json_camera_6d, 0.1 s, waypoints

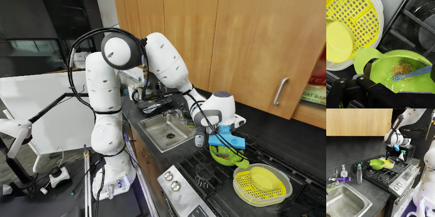R 334 228 677, 29 84 46, -85 0 53, 88. Camera 763, -5 -88 -46
{"arm": {"position": [0.334, 0.228, 0.677], "rotation": [-0.442, 0.547, -0.711, -0.849, 0.003, 0.529], "gripper": 0.088}}

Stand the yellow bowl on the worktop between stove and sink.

{"arm": {"position": [0.360, 0.249, 0.654], "rotation": [-0.234, 0.489, -0.841, -0.922, 0.162, 0.351], "gripper": 0.088}}
